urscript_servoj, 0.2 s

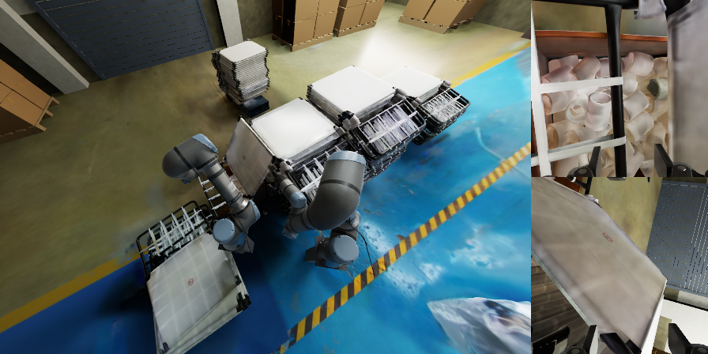R joints -16 -112 -145 53 55 -88, 412 99 792, 76 56 -32, 13 36 93, 64. L joints -41 -132 -106 -33 73 10, 542 592 494, 20 -22 -96, 60 -75 30, 50. Camera -105 3 1592, 49 14 -86, 15 -99 -7
servoj([-0.2858, -1.9538, -2.5312, 0.9330, 0.9564, -1.5399]) # right
rq_move(70) # right
servoj([-0.7126, -2.3112, -1.8523, -0.5830, 1.2699, 0.1779]) # left
rq_move(110) # left

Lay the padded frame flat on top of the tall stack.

servoj([-0.2786, -2.3897, -2.4191, 1.3747, 1.0131, -2.0415]) # right
rq_move(80) # right
servoj([-0.7265, -2.4369, -1.8079, -0.5029, 1.2675, 0.1356]) # left
rq_move(109) # left
